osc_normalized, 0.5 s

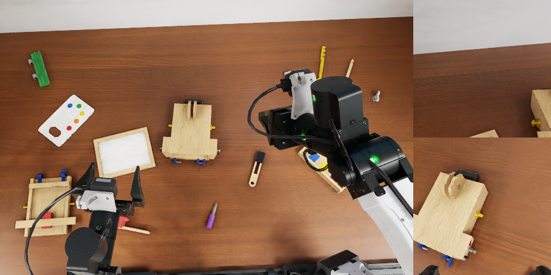R 311 -114 280, 62 39 -68, 28 -92 -27, 49. L 242 219 181, 99 -12 -8, -12 -99 -1, 95. Camera 27 32 896, 37 -2 -93, -5 -100 0

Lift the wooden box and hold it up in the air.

[0.265, 0.270, -0.089, -0.071, 0.269, -0.114, -0.01, 0.000, 0.000, 0.000, 0.000, 0.000, 0.000, -1.00]
